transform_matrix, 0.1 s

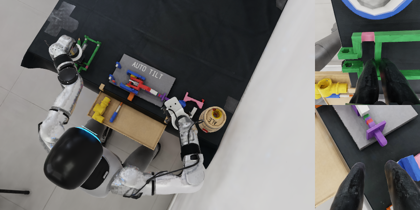R 301 -131 66, 30 52 -80, 88 -48 2, 25. L 301 295 39, 0 -10 -99, 100 5 0, 7. Camera 101 -177 1220, 16 9 -98, 49 -87 0
right matrix: 0.375 0.876 0.305 0.301 0.705 -0.483 0.519 -0.131 0.602 0.020 -0.798 0.066; gripper: 0.025
left matrix: -0.047 0.999 0.003 0.301 0.994 0.047 -0.100 0.295 -0.100 -0.002 -0.995 0.039; gripper: 0.007

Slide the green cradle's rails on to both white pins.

right matrix: 0.376 0.875 0.305 0.301 0.706 -0.483 0.518 -0.131 0.601 0.021 -0.799 0.066
left matrix: -0.041 0.999 -0.012 0.299 0.995 0.040 -0.095 0.297 -0.094 -0.016 -0.995 0.049; gripper: 0.000
